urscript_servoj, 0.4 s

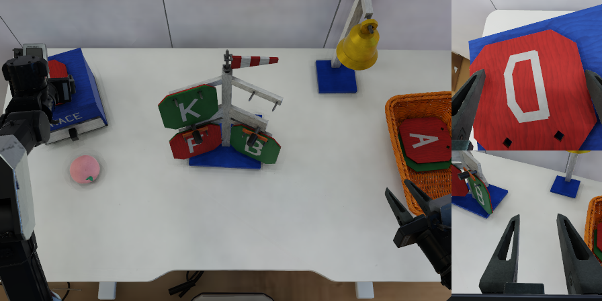R joints -3 62 -20 -24 25 -7, 259 -279 272, 90 36 -26, 38 -93 1, 36. L joints 6 131 -87 -5 9 6, 559 415 149, 75 23 -61, 15 -97 -19, 96. Camera 39 25 1035, 36 0 -93, -1 -100 0
servoj([-0.0542, 1.0790, -0.3480, -0.4153, 0.4342, -0.1242]) # right
rq_move(160) # right
servoj([0.1042, 2.2809, -1.5197, -0.0895, 0.1485, 0.1108]) # left
rq_move(3) # left

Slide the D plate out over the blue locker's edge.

servoj([0.1816, 2.2579, -1.4733, -0.1171, 0.0985, 0.1527]) # left
rq_move(1) # left
